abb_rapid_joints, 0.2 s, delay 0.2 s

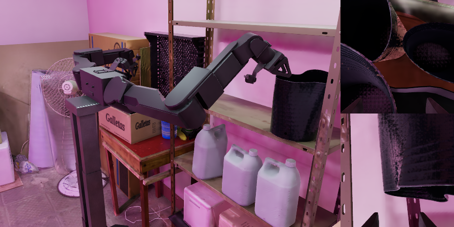R joints -146 84 110 -83 102 24 -75, 393 -645 639, 72 -34 -60, 47 88 7, 32. L joints 103 -74 -100 80 80 23 -78, 457 586 410, 28 27 -92, 31 -93 -18, 51. Camera -502 -1208 848, 55 76 -34, 81 -59 0
T_ROB_R: MoveAbsJ [-146.5,83.7,110.4,-83.3,101.9,23.9,-75.4], vmax, fine, tool0;
T_ROB_R: g_MoveTo 31.9;
T_ROB_L: MoveAbsJ [103.5,-73.9,-100.2,80.0,80.1,23.2,-77.8], vmax, fine, tool0;
T_ROB_L: g_MoveTo 50.6;

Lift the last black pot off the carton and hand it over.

T_ROB_R: MoveAbsJ [-149.0,87.7,108.2,-90.0,102.7,23.7,-76.2], vmax, fine, tool0;
T_ROB_R: g_MoveTo 36.2;
T_ROB_L: MoveAbsJ [101.6,-75.5,-100.7,81.4,81.3,24.3,-75.5], vmax, fine, tool0;
T_ROB_L: g_MoveTo 6.5;
